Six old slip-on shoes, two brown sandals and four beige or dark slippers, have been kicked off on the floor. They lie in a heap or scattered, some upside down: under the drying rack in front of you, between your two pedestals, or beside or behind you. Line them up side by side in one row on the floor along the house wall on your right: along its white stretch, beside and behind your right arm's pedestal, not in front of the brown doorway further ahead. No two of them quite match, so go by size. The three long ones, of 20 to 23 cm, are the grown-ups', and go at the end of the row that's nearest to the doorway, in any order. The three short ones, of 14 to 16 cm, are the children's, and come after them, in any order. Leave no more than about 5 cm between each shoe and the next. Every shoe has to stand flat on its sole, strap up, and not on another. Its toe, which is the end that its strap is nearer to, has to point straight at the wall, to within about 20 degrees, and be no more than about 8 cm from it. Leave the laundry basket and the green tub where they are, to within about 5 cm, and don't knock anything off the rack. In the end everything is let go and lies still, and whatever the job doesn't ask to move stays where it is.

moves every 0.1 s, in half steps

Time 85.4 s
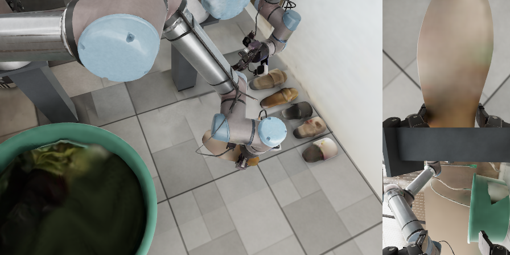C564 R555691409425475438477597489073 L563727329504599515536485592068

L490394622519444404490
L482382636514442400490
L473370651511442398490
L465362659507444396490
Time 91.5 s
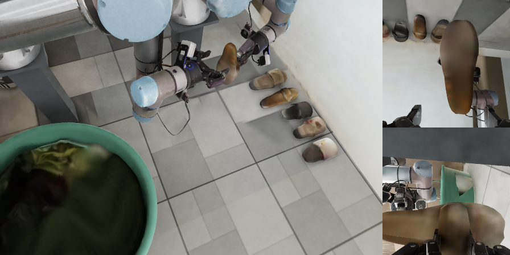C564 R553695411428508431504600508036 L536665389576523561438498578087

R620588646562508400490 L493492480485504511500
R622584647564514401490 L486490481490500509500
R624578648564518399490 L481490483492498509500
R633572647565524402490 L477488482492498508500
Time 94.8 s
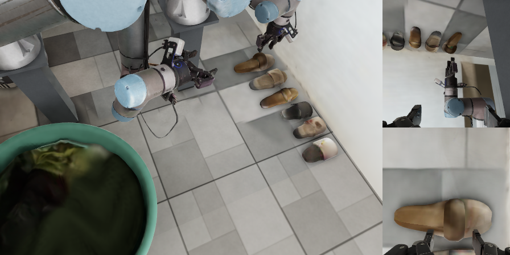C564 R604725462497600502593502537057 L524660384570532564434495575087

R492400494
R493432495
R496456498
R498476499
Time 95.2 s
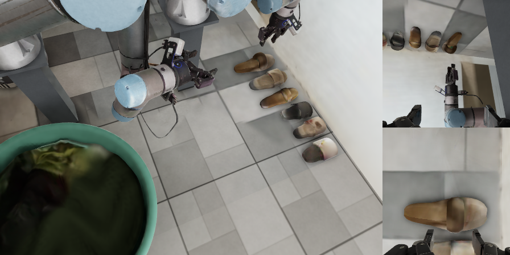C564 R603716462497600502593502537057 L524660384570532564434495575087

R500486500
R500492500
R500496500
hold
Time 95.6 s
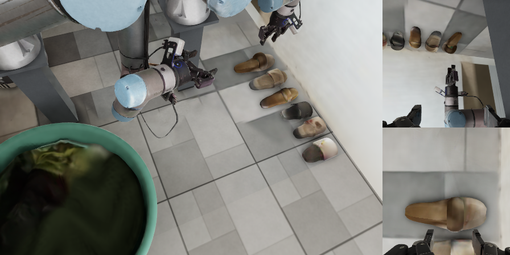C564 R603715462497600502593502537057 L524660384570532564434495575087

hold
hold
hold
hold
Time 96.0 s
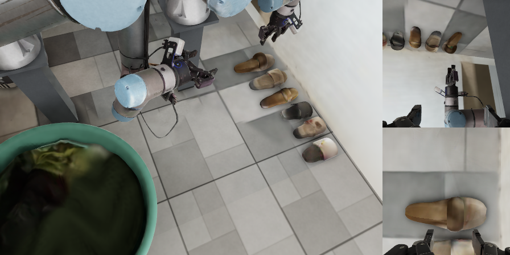C564 R603714462498600502593502537057 L524660384570532564434495575087

hold
hold
hold
hold
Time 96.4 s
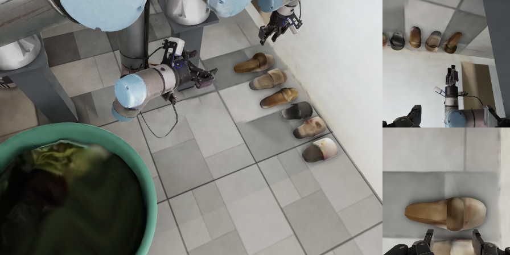C564 R603714462498600502593501537057 L524660384570532564434495575087

hold
hold
hold
hold
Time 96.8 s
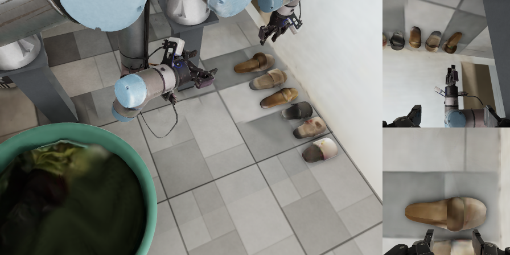C564 R603714462498600502593502537057 L524660384570532564434495575087

done
